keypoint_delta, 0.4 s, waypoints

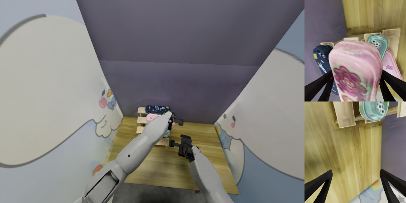R 208 738 322, 3 84 55, 23 -54 81, 88. L 104 639 451, 10 87 48, -21 49 -85, 78. Base. Camera 932, -1 69 72, 100 1 0

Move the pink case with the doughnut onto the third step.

R538495478508503498500495506 L527529506510480534492519465 B500500500
